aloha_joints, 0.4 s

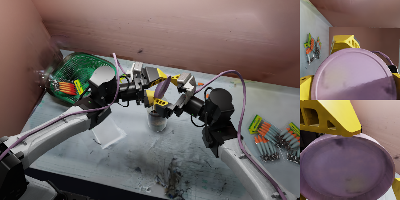R joints 25 94 64 27 -41 0, 390 -7 289, 41 91 -5, 91 -41 -4, 94. L joints -25 94 67 24 40 -90, 392 3 304, 41 -91 -4, 5 -2 100, 88. Camera 59 -28 799, 49 10 -87, 20 -98 0
[-0.445, 1.648, 1.166, 0.425, 0.702, -1.573, 0.93, 0.435, 1.649, 1.117, 0.467, -0.711, 0.002, 1.00]

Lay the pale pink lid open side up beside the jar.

[-0.447, 1.647, 1.165, 0.421, 0.712, -1.574, 0.49, 0.442, 1.639, 1.144, 0.469, -0.706, 0.003, 1.00]
